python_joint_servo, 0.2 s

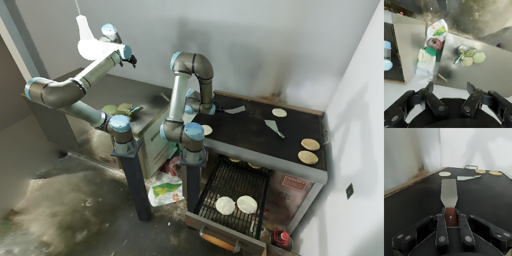R joints 83 -54 127 -189 -146 -120, 501 -383 193, 13 -86 -50, -99 -15 1, 28. L joints 73 -126 112 -104 -82 -14, 378 294 563, 48 0 -88, 0 100 0, 87. Camera -919 -368 1116, 77 13 -62, 16 -99 0
right.servo_j([1.447, -0.941, 2.214, -3.305, -2.555, -2.090])
right.gripper.move(0.028)
left.servo_j([1.282, -2.199, 1.958, -1.820, -1.439, -0.244])
left.gripper.move(0.087)

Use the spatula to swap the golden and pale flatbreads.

right.servo_j([1.448, -0.980, 2.217, -3.271, -2.556, -2.088])
right.gripper.move(0.001)
